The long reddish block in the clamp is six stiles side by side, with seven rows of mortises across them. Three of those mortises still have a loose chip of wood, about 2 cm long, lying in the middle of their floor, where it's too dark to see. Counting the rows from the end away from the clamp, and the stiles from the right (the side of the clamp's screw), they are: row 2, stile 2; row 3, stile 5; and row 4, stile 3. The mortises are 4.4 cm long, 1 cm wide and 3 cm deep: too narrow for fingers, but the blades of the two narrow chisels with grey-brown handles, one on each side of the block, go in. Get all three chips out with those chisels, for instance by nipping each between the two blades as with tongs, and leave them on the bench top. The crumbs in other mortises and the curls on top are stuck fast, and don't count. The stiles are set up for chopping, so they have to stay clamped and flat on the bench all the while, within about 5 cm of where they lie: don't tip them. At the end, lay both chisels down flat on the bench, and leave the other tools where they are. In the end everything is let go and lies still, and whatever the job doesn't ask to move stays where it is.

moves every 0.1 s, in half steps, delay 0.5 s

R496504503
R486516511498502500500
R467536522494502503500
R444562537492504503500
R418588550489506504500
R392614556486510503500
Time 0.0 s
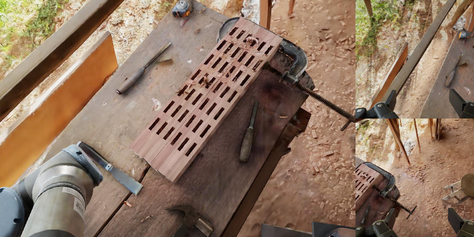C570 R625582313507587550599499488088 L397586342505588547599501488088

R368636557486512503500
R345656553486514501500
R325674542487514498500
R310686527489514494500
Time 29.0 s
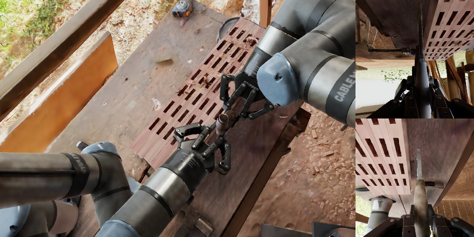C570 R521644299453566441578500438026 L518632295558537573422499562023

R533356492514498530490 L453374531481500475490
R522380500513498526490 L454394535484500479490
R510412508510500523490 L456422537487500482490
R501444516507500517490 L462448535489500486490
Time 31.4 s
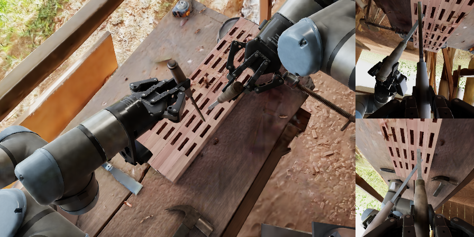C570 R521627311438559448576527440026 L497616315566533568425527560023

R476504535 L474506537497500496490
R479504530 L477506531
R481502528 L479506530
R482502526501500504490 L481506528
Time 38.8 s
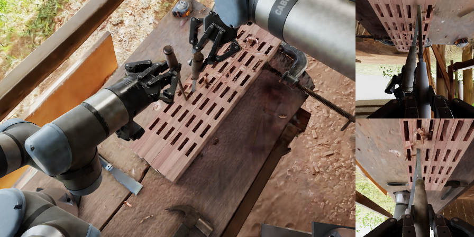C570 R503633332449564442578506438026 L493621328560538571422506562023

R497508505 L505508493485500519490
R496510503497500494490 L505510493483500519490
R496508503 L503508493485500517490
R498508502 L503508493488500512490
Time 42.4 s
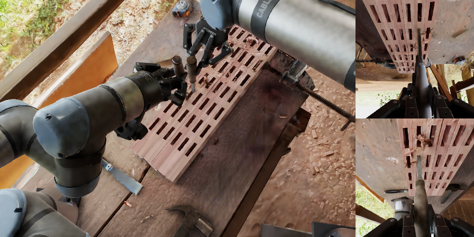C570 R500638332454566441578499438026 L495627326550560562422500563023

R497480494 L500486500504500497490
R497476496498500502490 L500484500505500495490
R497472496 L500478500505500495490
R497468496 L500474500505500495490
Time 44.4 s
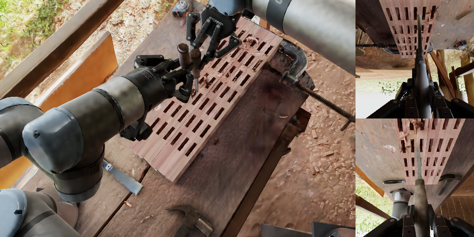C570 R503626329453564440578499438026 L500614324554550568422500562023

R529494482 L530496484
R533494480 L533496482504500497490
R535494479 L535498481503500495490
R529496482 L530498484
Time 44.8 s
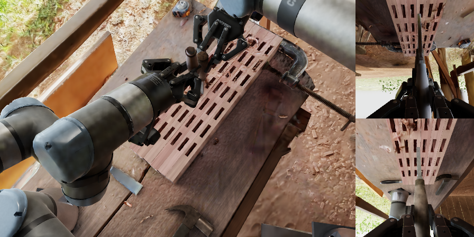C570 R507625326453564440578499438026 L504614322555548569422500562023

R533496480 L533498482503500495490
R535496479 L535496481
R529494482 L529496482504500497490
R533494482 L533496482
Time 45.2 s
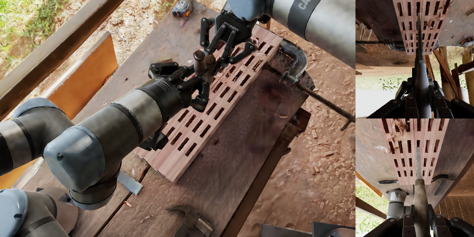C570 R511625324453564440578499438026 L508614319555546569422500562023

R535494479 L535496481506500497490
R529496482 L530498484
R533496480 L533498482
R535496479 L535498481504500497490
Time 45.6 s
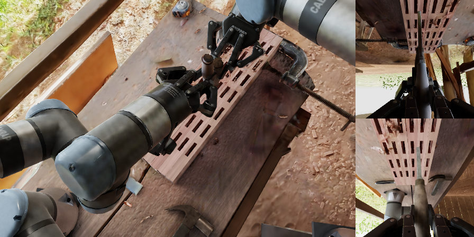C570 R515625322453564440578499438026 L512614317556545570422500562023

R529496482 L530498484
R533496480 L533496482504500497490
R535494479 L535496481504500497490
R529494482 L529496482
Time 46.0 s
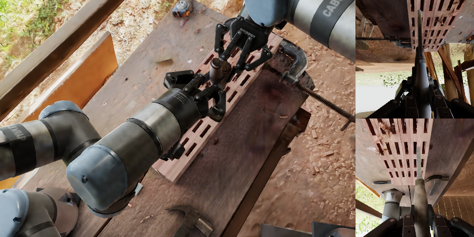C570 R519625319453564440578499438026 L515614315556543571422500562023

R533496482 L533498482504500497490
R535498479 L535500481503500495490
R529500482 L530502484
R529506482 L532508484504500497490
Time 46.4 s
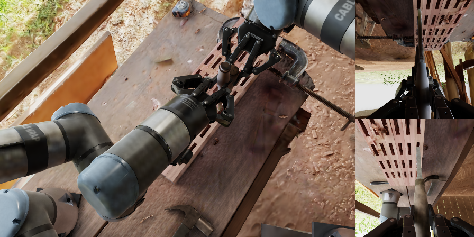C570 R523625317453564440578499438026 L519614313557541571422500562023

R529512482 L531514482506500497490
R524512485 L526514485
R520520488 L522522488
R518526489 L519528490504500497490
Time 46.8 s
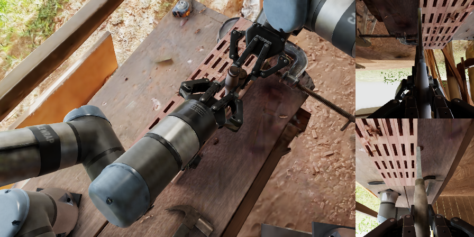C570 R527625315453564440578499438026 L523614311557539572422500562023

R513524492 L513526494
R509530494 L509530496504500497490
R506534497 L506536497504500497490
R504528497 L504532497
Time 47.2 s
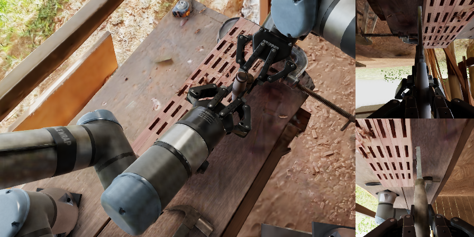C570 R530627313453564440578499438026 L526615309558537572422500562023

R502534500 L502536498504500497490
R502538500 L502538500
R500532500 L500534500504500497490
R500536500 L500536500
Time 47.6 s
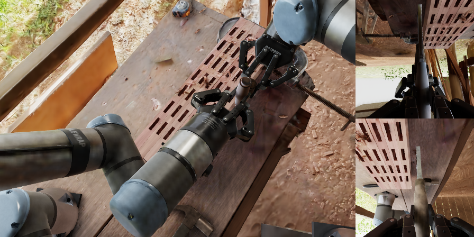C570 R531631312453564440578499438026 L528619308558536573422500562023

R500538500 L500540500504500497490
R500532500 L500534500
R500536500 L500536500504500497490
R500538500 L500540500
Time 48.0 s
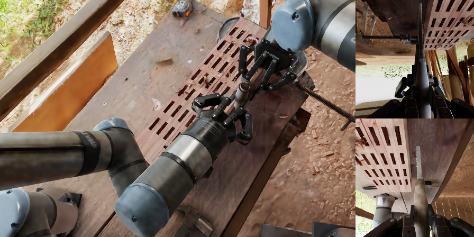C570 R531635312453564440578499438026 L528623308559534573422500562023

R500532500 L500534500504500497490
R500536500 L500536500
R500538500 L500538500504500497490
R500534500 L500534500
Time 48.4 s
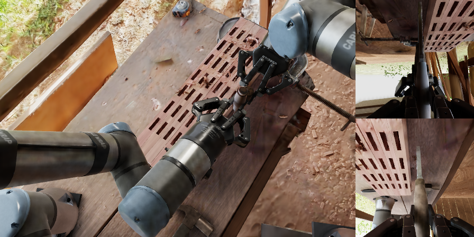C570 R531639312453564440578499438026 L528627308559532574422500562023

R503524506 L497524494
R508514511 L494516491
R519468505504500509490 L480474502496500491490
R532426496510500519490 L466436514489500484490
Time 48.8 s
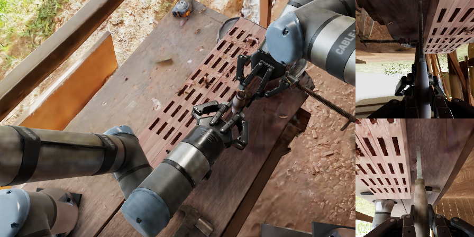C570 R531644312453564440578499438026 L528632308560530574422500562023

R539388491513498528490 L454402527483500475490
R545360488517498536490 L446382538478500469490
R534384496514498532490 L450400540481500473490
R521414506513500526490 L457424541484500479490
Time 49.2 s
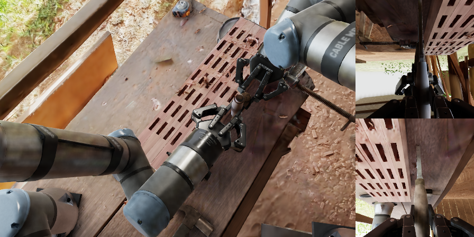C570 R532647313453564440578499438026 L527635307560529575422500562023

R509444515510500521490 L463450539487500484490
R502466520507500517490 L468466538490500488490
R496476523507500515490 L470476538490500490490
R495482525506500513490 L473480540492500491490
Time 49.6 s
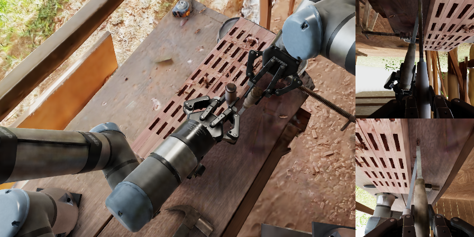C570 R537634312446561443578511439026 L522623311563528573423513562023

R495486527506500511490 L473482540492500491490
R494488523504500509490 L478486533493500493490
R493492526504500509490 L478492535495500493490
R489498528503500508490 L478498537495500495490
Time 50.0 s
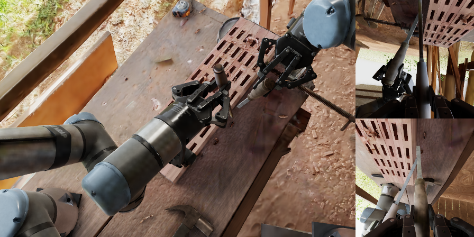C570 R538628313441559445577520439026 L518617316565527571424522561023

R486500533503500508490 L479504539495500495490
R484504535503500506490 L477504541497500494490
R483504538503500506490 L477506543
R482506536503500506490 L477508543497500496490
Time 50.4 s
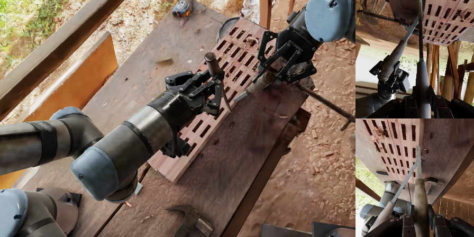C570 R537627316439558446576525440026 L515615320566527570425526560023

R484504535 L479510540495500497490
R487504529 L482508534
R487502527501500504490 L483508532
R489502526 L485506529
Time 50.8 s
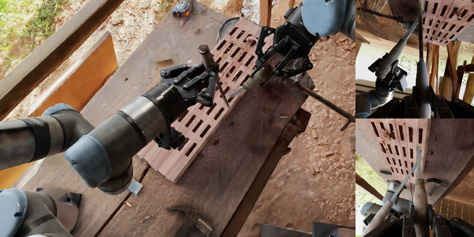C570 R536627320437557446575527440026 L512615324566526570425529560023

R488502525501500504490 L487506529498500498490
R488502525 L489506526
R490502522501500504490 L488506525497500496490
R489502520 L490506522
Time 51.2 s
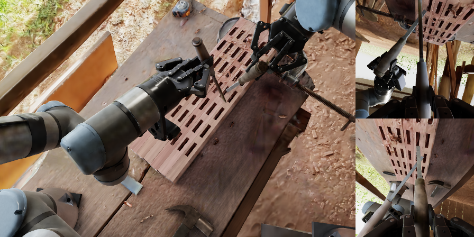C570 R534628323436556447575529441026 L510616329567526570426530560023

R491502518 L489506520
R491500516503500504490 L491506518
R493500516 L491504518
R492500514 L493504516
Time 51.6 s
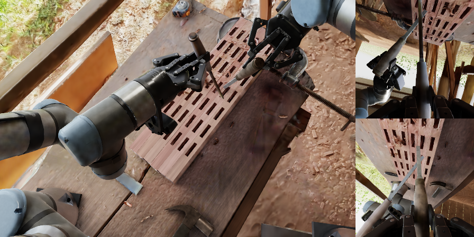C570 R533629326436555447575530441026 L508617332567526569426531559023

R492500514 L492504514
R494500511 L494504513
R494498511 L494502511
R496498509 L496502511498500498490
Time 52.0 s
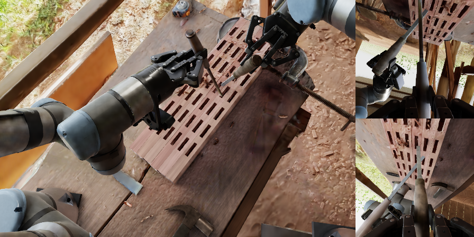C570 R532629328435555447575531441026 L507617335567526569426533559023

R496498509 L496502509
R496498509 L496502509
R495498507500502502490 L496502509
R495498507 L496502509
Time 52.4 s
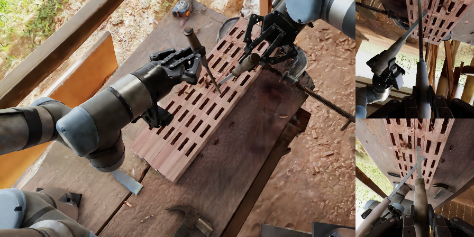C570 R531630330435555447575532441026 L506618336567526569426533559023

R495498507 L498502509
R495500507 L498502509
R495500507 L498502509
R496500509 L496502509
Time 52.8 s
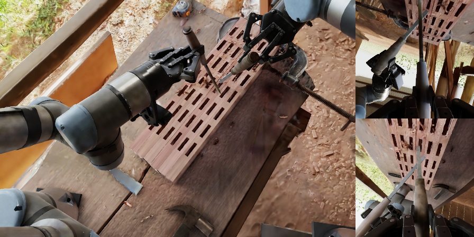C570 R531630330435555447574532441026 L506618337567526569427533559023

R496498509 L496502509
R495498507500500502490 L498500509
R497498507 L497500507
R499498504 L499500504
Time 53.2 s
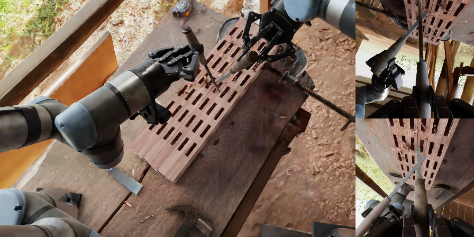C570 R530630331435555448574532441026 L505618338567526569427534559023

R498498502
hold
hold
hold
